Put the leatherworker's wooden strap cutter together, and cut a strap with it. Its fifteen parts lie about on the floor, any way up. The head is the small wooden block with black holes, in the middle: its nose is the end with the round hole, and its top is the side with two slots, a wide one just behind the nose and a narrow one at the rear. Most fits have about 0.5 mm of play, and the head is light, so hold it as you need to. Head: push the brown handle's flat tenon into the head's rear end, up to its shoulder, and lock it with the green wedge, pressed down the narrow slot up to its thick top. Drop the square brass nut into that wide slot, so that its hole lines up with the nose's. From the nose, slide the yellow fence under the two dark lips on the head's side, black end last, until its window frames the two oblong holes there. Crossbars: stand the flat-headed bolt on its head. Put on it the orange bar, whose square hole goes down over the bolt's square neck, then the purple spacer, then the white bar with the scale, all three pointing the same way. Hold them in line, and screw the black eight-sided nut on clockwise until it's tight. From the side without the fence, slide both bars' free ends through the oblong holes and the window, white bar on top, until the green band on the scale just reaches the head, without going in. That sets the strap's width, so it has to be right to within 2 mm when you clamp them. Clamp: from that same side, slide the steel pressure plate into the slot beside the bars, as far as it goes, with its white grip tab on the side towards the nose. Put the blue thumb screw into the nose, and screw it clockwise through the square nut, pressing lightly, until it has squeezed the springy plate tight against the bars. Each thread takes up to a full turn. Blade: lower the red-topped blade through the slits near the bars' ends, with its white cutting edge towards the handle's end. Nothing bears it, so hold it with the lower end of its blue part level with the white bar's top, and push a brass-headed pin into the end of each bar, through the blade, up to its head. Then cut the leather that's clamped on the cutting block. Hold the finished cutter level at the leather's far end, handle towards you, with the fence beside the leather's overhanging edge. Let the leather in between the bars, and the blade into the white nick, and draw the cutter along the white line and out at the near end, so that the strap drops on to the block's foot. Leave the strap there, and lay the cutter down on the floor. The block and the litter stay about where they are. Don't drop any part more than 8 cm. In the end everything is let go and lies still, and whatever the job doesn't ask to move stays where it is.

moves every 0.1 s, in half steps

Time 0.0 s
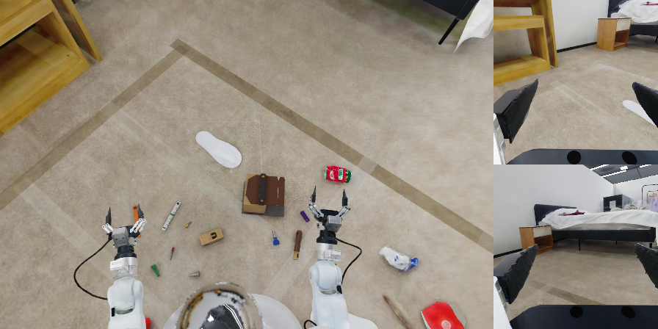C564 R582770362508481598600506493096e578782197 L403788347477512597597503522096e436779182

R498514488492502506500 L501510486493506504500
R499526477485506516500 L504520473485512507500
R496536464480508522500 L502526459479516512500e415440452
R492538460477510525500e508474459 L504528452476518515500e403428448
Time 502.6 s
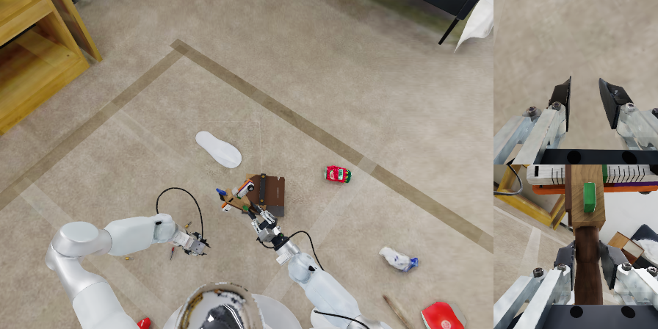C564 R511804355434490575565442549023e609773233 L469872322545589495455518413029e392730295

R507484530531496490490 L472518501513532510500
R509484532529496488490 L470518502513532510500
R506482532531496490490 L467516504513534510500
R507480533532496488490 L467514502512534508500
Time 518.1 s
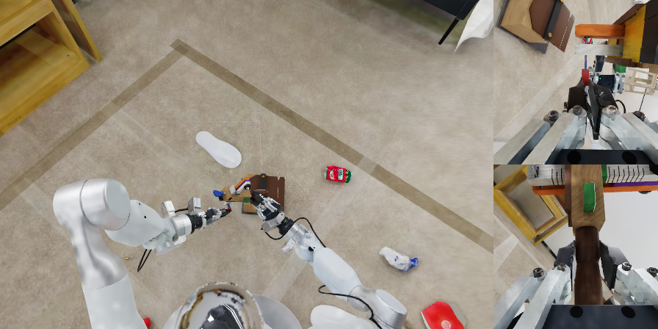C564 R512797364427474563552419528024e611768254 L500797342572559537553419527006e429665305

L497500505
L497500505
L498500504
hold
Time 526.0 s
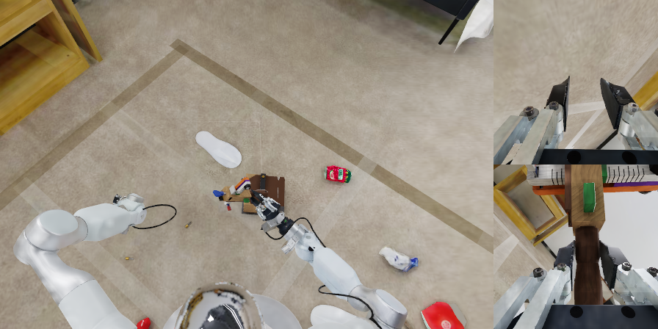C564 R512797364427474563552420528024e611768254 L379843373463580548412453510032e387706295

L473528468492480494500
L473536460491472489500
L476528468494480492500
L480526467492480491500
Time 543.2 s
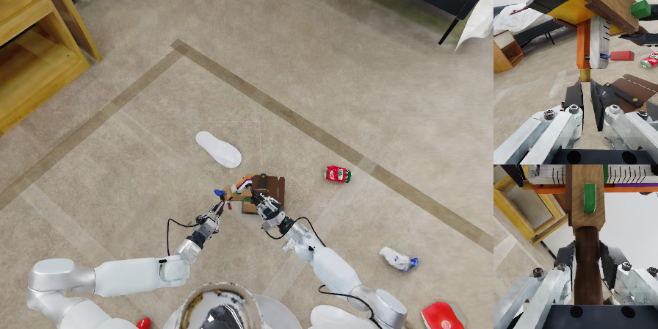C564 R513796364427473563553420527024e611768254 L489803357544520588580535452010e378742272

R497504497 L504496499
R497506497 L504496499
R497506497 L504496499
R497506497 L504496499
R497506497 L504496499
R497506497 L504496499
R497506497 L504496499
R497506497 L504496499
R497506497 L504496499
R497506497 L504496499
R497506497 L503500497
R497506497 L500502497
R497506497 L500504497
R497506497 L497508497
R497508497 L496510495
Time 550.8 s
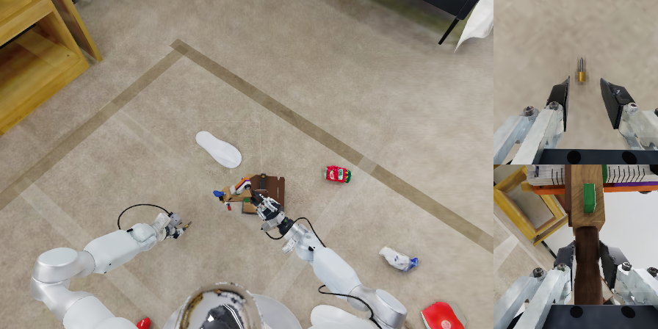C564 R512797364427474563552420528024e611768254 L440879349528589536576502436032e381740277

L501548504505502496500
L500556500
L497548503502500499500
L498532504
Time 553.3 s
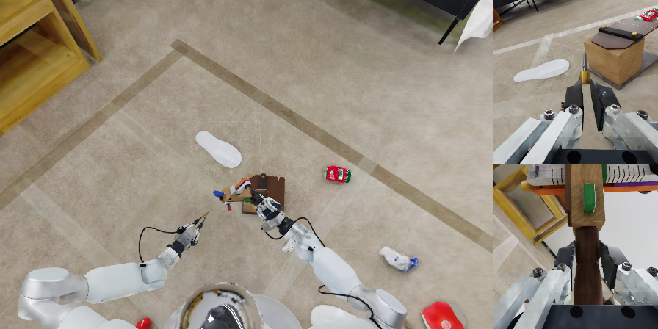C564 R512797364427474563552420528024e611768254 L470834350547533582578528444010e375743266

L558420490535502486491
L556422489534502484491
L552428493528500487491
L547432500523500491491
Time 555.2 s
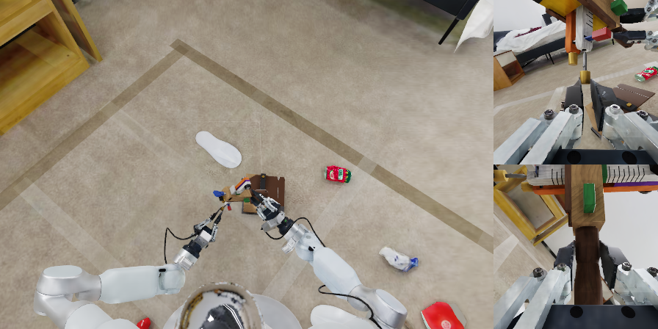C564 R512797364427474563552420528024e611768254 L488808351550503586581534452010e380749268

hold
L501498502
L501496502
L501494502
L501496502
L501496502
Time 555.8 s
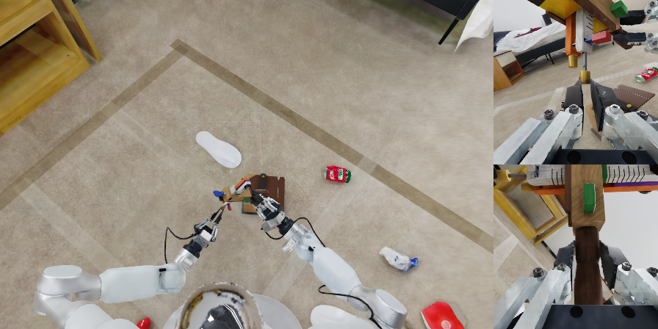C564 R512797364427474563552420528024e611768254 L489808351550503586581534452010e380749269

L501496502
L501494502
L501496502
L501494502
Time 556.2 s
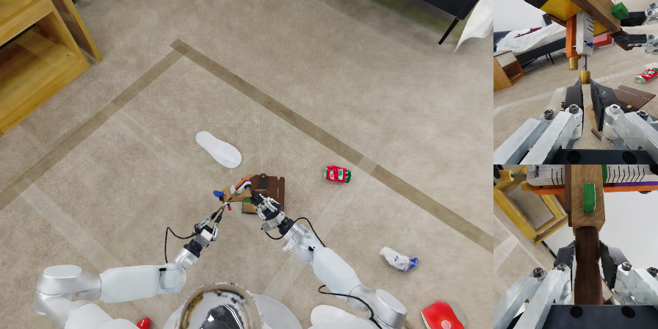C564 R512797364427474563552420528024e611768254 L489807352550503586581534452010e380749269

L503494500
L501496502
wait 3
L500498500
L501498502
L501496502
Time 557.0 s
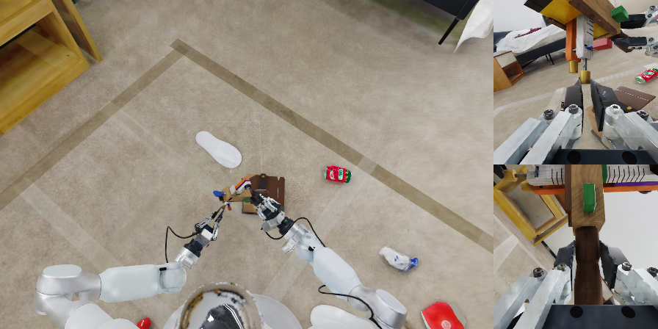C564 R512797364427474563552420528024e611768254 L489806352550503586581534452010e380748269

L503496500
L503496500
L501496502
L503496500
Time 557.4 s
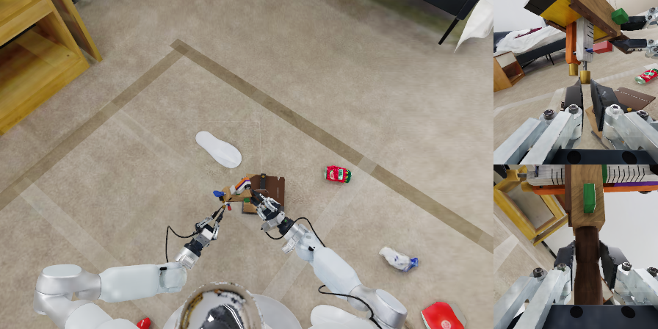C564 R512797364427474563552420528024e611768254 L490806352550503586581534452010e380748269

L503496500
L503496500
L503494500
L503496500
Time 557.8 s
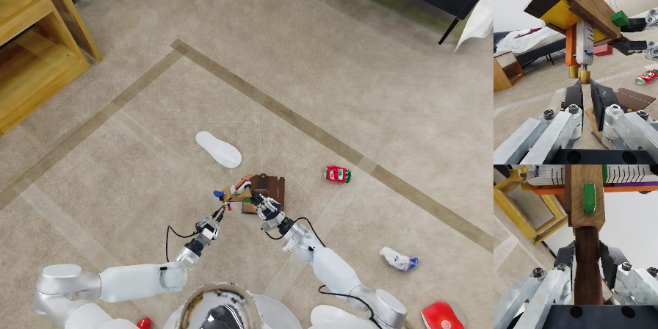C564 R512797364427474563552420528024e611768254 L490805352550503586581534452010e380748269

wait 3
L501498502
L504496502
L504494502
L504492502
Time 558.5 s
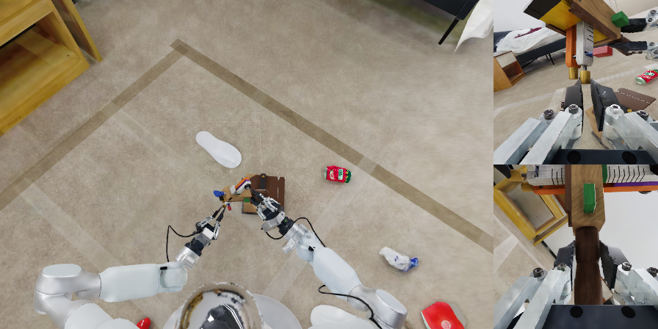C564 R512797364427474563553420528024e611768254 L490805352550503586581534452010e380748269

L507492502
L507490502
L507490502
R497502497 L507488502
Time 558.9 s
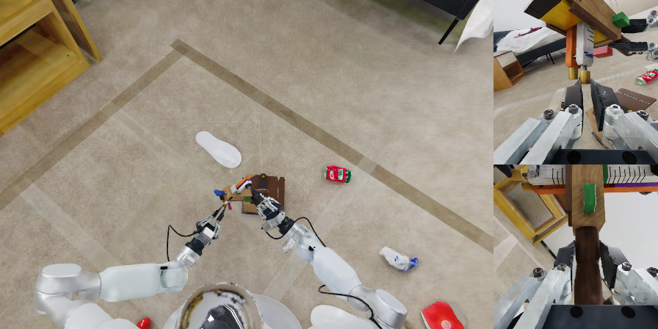C564 R513797364427473563553420527024e611768254 L491804353550504587581534452010e380748269

R497502497 L508488501
R497502497 L510488502
R497502497 L510486502
R496502498 L511484504
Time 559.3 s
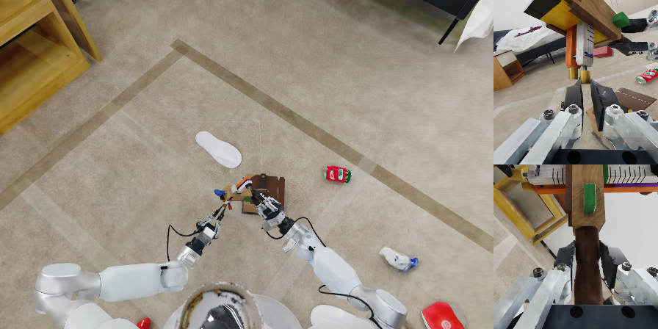C564 R513797364427473563553420527024e611768254 L491804353550504587581534452010e380747270

R496502498 L510484502
R496502495 L510484502
R496504495 L510486502
R496504495 L510486502
R496504495 L510486502
R496504495 L510486502
R496504495 L510486502
R496504495 L510486502
R496504495 L510486502
R496504495 L510486502
R496504495 L511486501
R496504495 L511486501
R496504495 L510486502
R496504495 L511486501
R496504495 L513486500
R496504495 L513486500
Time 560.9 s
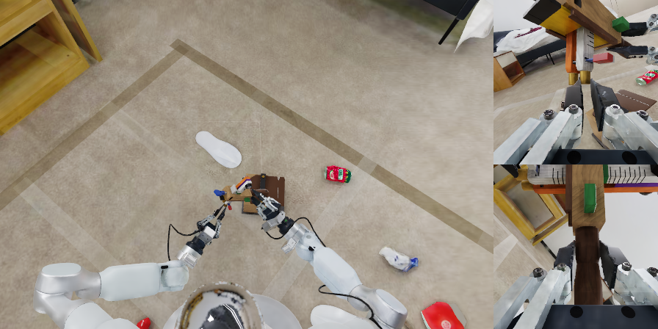C564 R513797364427474563553419527024e611768254 L491803353550504587581534452010e380747270

L509490498
L509490498
L510490499
L510490499
L510488499
L510488499
L510488499
L510488499
L510488499
L510488499
L510488499
L510488499
L510488499
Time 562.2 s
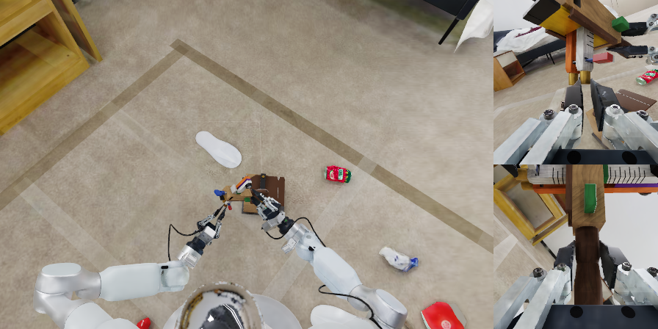C564 R513797364427473563553420527024e611768254 L492803353549504587581534452010e380747270

L510488499
L510488499
L510488499
L510490499
L510490499
L507492499
L504494499
L504496499
L503498497
L502502496
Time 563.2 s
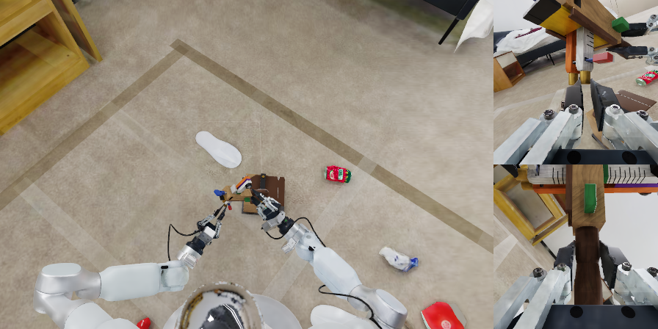C564 R513797364427473563553420527024e611768254 L491803353550504587581534452010e380747270

L500504497
L499504496
L499504496
L500504497
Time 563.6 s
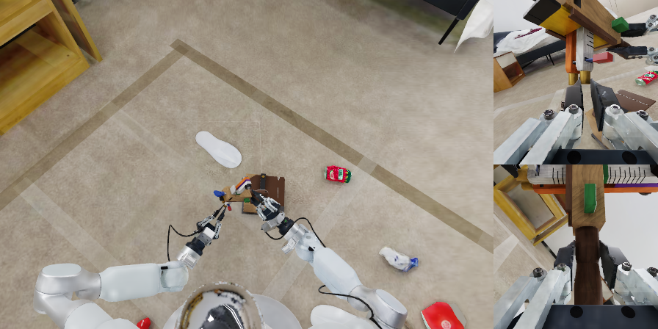C564 R512797364427474563552419528024e611768254 L491803353550503586581534452010e380748269

hold
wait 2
L500502497500500500514
L500502497500500500510
L500502500500500500507
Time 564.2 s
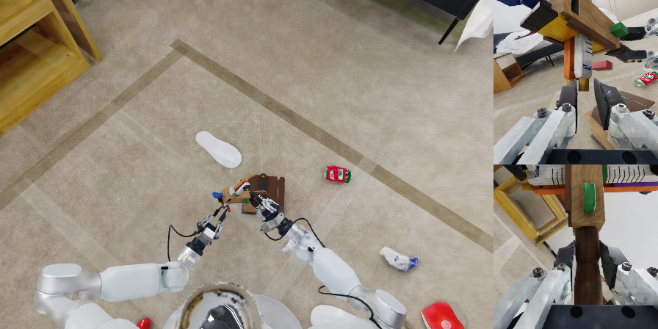C564 R511798363426474562552419529024e611768254 L492803352551502586581534452018e380748270

R506494508 L496504501
R506494508 L496504501
R506494508 L496504501
R504496505 L497504500
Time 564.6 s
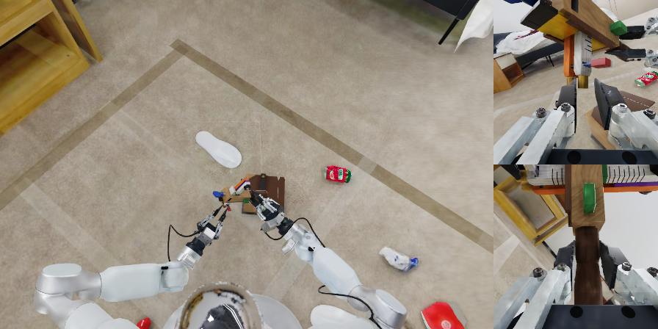C564 R512797363426474562552420528024e611768254 L492803352550502586581534452019e380748269

R503498503 L489512493
L480520486
L467532470
L458536460
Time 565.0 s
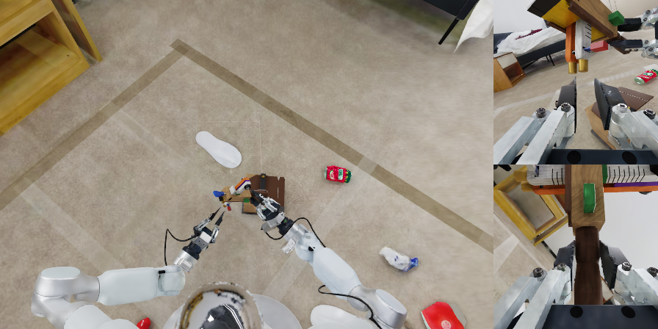C564 R512797364427474563552420528024e611768255 L487807348550502586581533452019e379748267

Re504490515 L467544470503504513500
Re507488518 L480546488507506523500
R510510502491506502490 L503538519511508528500
R519518507482512507490 L523530536513512531500
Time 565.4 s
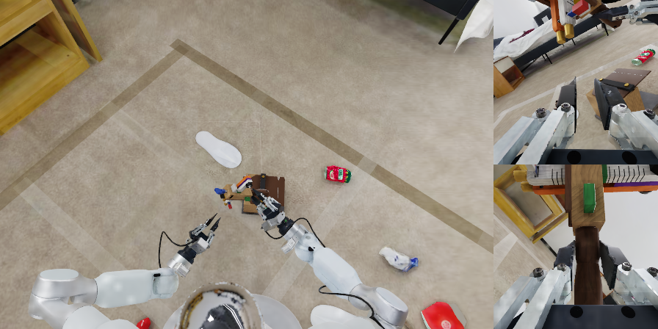C564 R514798365429475566555422529024e612767255 L485815348554506584572549450019e378748267

R524526506475516508490 L533522548514512532500
R528528508472520511490 L532524547513512531500
R528526505472520511490 L532524544513512531500
R527526504471518509490 L529526544513512534500
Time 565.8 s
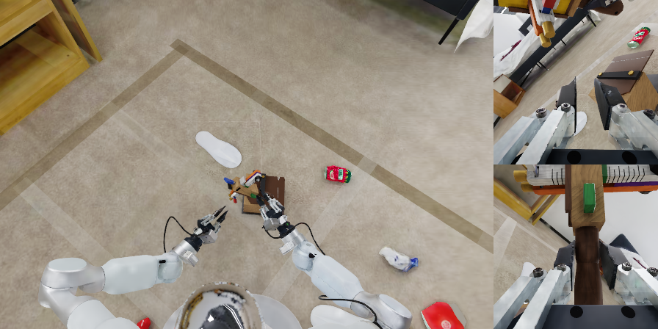C564 R520805368442486580565433535024e614766250 L492820357559512580554568450019e383748274

R528526505471518509490 L530524545513512534500
R528526508472520511490 L529522546514512532500
R526526506471520512490 L530524545513512531500
R525526505469520510490 L530526545513512531500
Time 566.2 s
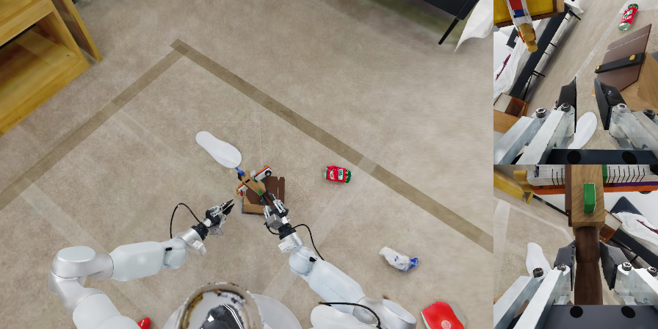C564 R528811370456500590576447537024e615765247 L498825366563519576531582453019e388747282

R526524506471518509490 L532524547514512532500
R524524506474518509490 L529524546514512532500
R526524509474520509490 L529524546514512532500
R525526508472520511490 L529526546513512534500
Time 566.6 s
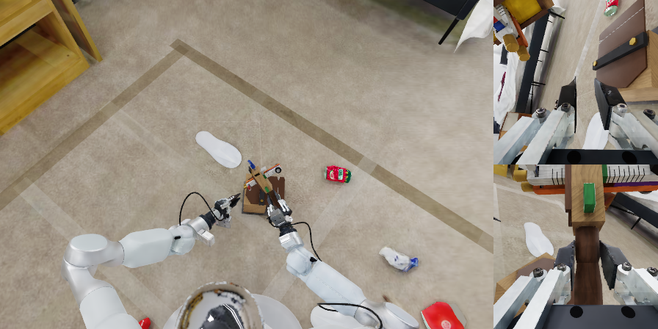C564 R534817372468515593584458536024e616765245 L503830373564526573510591459019e394746289

R523522509472520511490 L530526545512512532500
R522524507472518511490 L529524546513512531500
R523522509472518511490 L529524546514512532500
R525524511471520509490 L527524548514512532500
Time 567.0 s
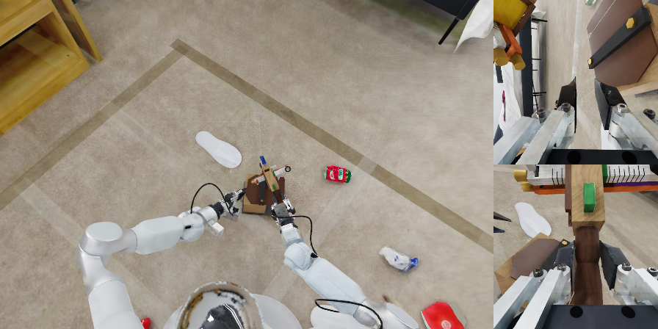C564 R542824374482536591592474529024e616765245 L511835383563536569482593468019e404743299

R523520512472520511490 L525520542513510528500
R522518513474520509490 L520518536511508525500
R526520515472520508490 L510512521504504515500
R523520515474520509490 L502500512
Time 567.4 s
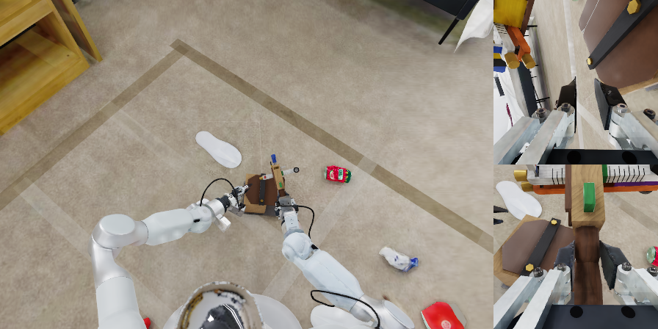C564 R548830376492555583598487518024e613768247 L515838389561540568468591475019e412742303

R526518518474520509490 L495500504
R529524515472520508490
R530522517474520509490
R527522516474520509490
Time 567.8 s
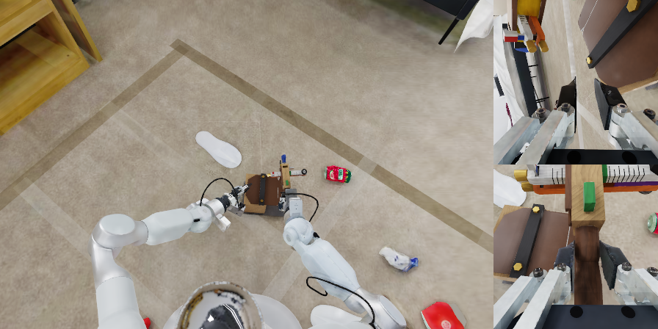C564 R554836378499571571600497504024e608771252 L514838389561540568468591475019e412742303

R528526518472518508490
R524526516477516507490e494486555
R519518513484512503490e509474550
R514518507492504496490
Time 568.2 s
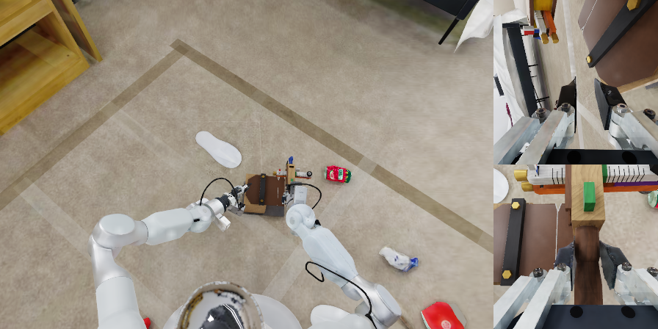C564 R558840380501580560600503494024e606770259 L514838389561540568468591475019e411742304

R507522502
R500526497e512480521
R497522497e518474524
R504518499
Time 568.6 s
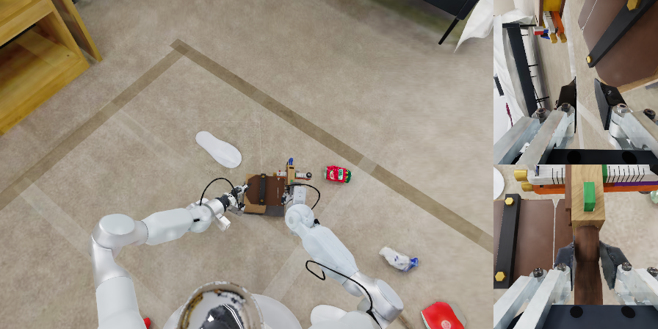C564 R558844380502581559600503493024e608768262 L514838389561540568468591475019e411742304

R507518499497500497490
R504518499
R500514500e510480521
R499508498e511478519
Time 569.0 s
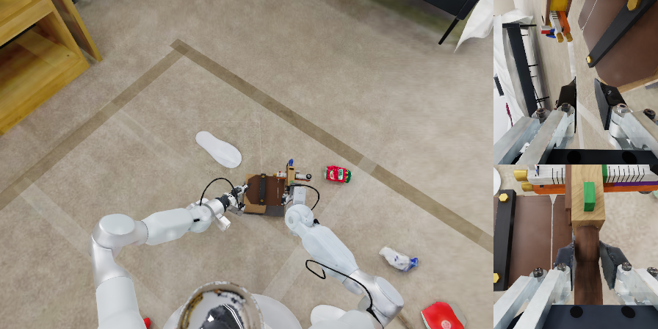C564 R558847380502581559600504492024e608767264 L514838389561540568468591475019e411742304

R506502498
R507502499
R504504499
R503502497
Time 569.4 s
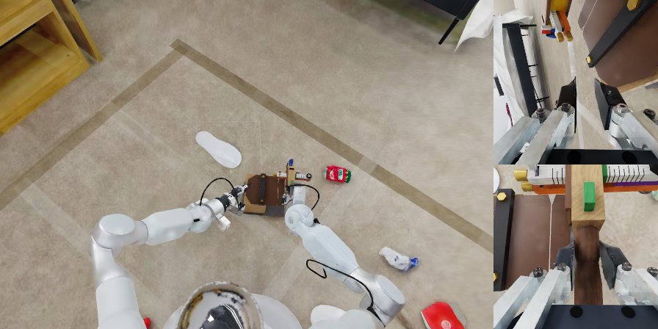C564 R558847380502581559600503492024e609766265 L514838389561540568468591475019e411742304

R503502497
hold
hold
hold
R502504524
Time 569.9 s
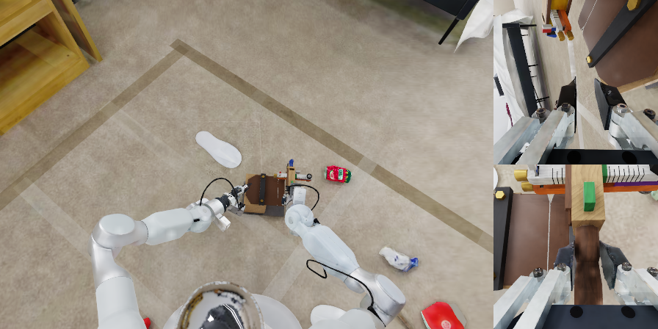C564 R559848381503581558600502493024e608765266 L514838389561540568468591475019e411742304

R506510550
R508516562501502502490
R505520556
R503518534e489490530
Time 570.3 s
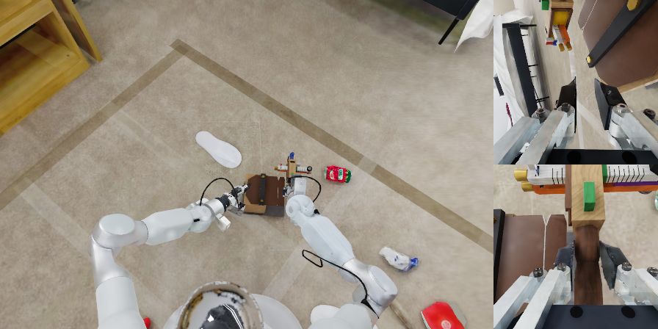C564 R560850390503581559600503492024e604766271 L514838389561540568468591475019e411742304

R499524511e497490518
R500530497
R502534493
R498520494
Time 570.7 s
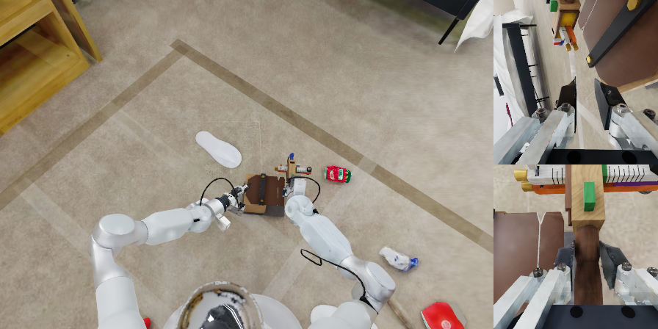C564 R561855392503581559600502492024e603765274 L514838389561540568468591475019e411742304

R495516494
R496516495
R496518495
R496512495e502494506
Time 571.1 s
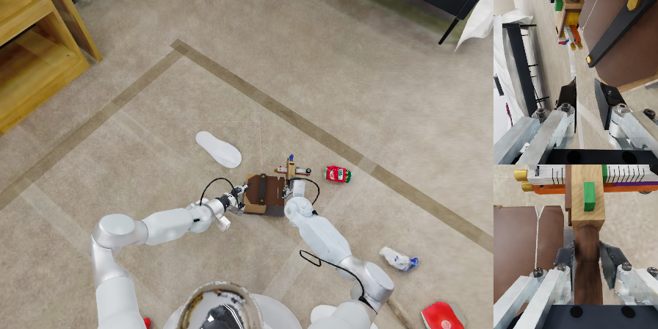C564 R560858391503581559600503492024e603766274 L514838389561540568468591475019e411742304

R497508497e505492506
R502506499
R503504500
R500510497
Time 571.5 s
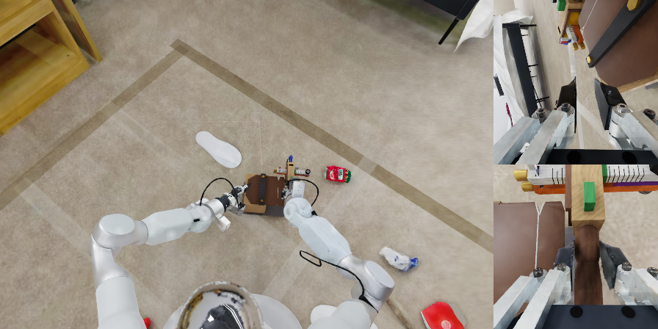C564 R560859391503581559600502492024e603765274 L514838389561540568468591475019e411742304

R496512495
R495514494
R495510494
R497506497
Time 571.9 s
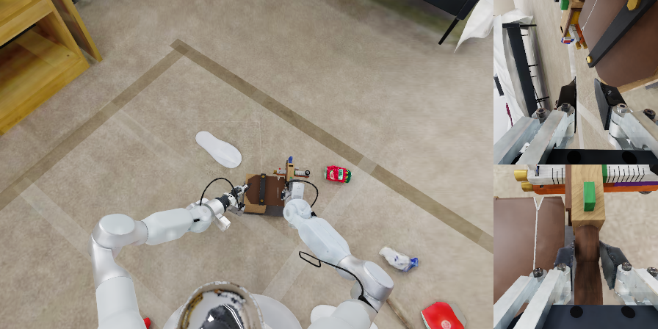C564 R560860390503581559600502492024e603765274 L514838389561540568468591475019e411742304

R499504498
R497502500
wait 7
R499500496501500502490
R499500493
R501498492502502499490
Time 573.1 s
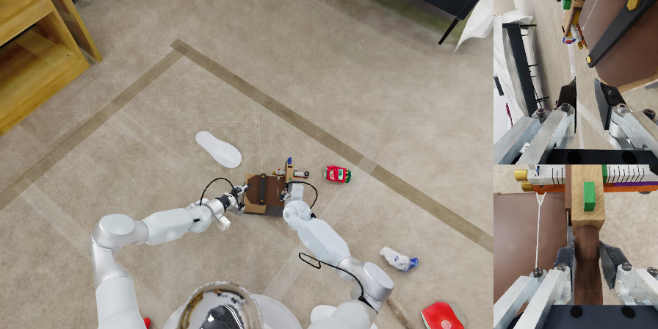C564 R559861389503581559600503492024e603766273 L514838389561540568468591475019e411742304

R502496496
R499496498
hold
hold
R503496500
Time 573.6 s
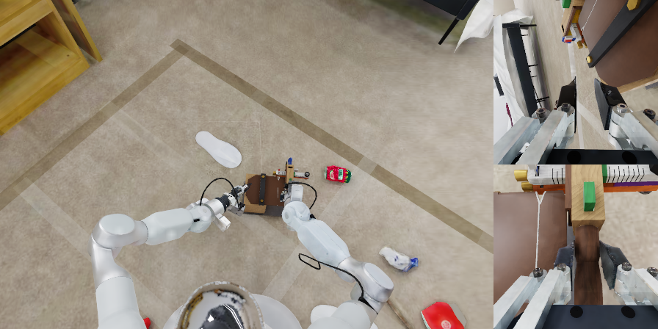C564 R559860388503580559600502491024e603766273 L514838389561540568468591475019e411742304

R500498497
R502500496
R500500494
R502500496
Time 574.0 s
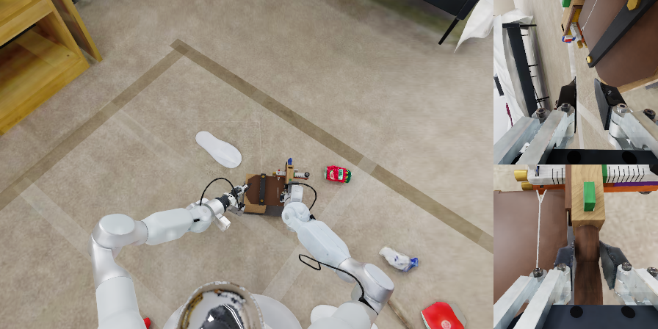C564 R559860388503580560600502491024e603766273 L514838389561540568468591475019e411742304

R502500496
R502500496
hold
hold
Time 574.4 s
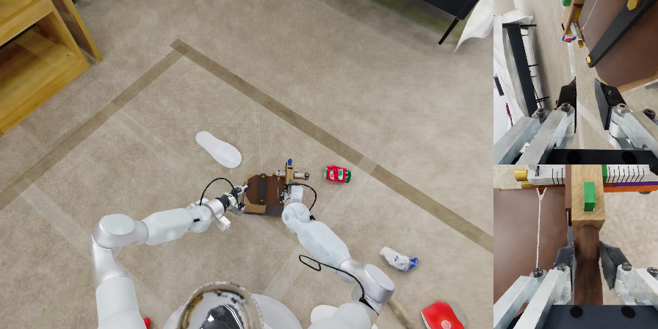C564 R559860387503580560600502491024e604766272 L514838389561540568468591475019e411742304

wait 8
R502500499
R502500499503500500490
hold
R499500496
hold
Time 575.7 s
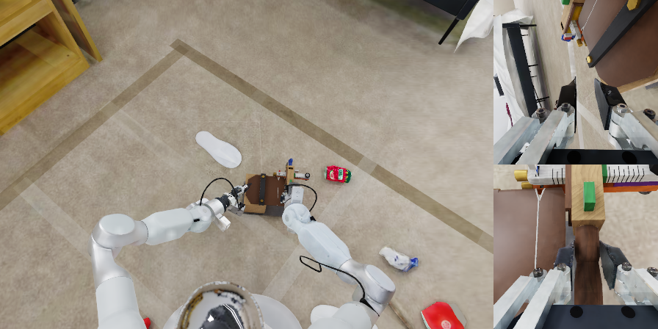C564 R559860387503580560600503491024e604766272 L514838389561540568468591475019e411742304

hold
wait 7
R499502498
R500502497
R499500496
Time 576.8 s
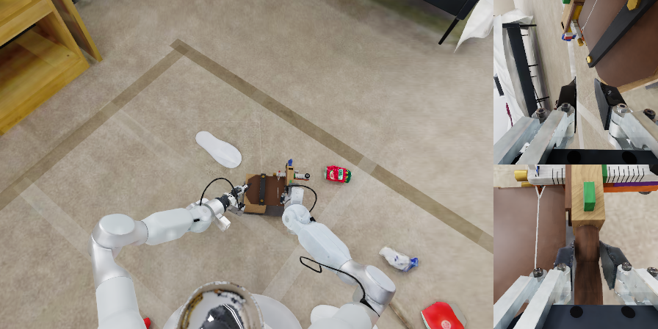C564 R559860386503580560600503491024e604766271 L514838389561540568468591475019e411742304

R500500497
R500500497
R502500496
R500500494
